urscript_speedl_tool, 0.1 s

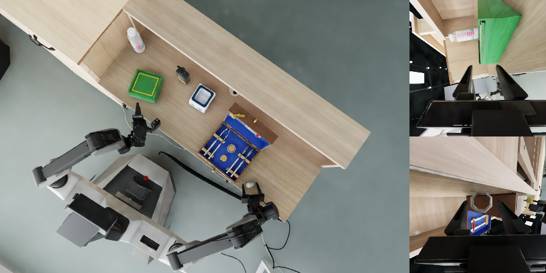R 223 1472 -64, -9 58 81, -99 0 -10, 60. L -311 1423 310, -6 21 98, -8 97 -22, 49. Camera 1499, 0 99 12, 100 0 0

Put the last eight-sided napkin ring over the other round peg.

speedl(in_tool([0.003, 0.004, -0.002, 0.00, 0.00, 0.00]), a=5) # right
rq_move(117) # right
speedl(in_tool([0.000, 0.000, 0.000, 0.00, 0.00, 0.00]), a=5) # left
rq_move(134) # left
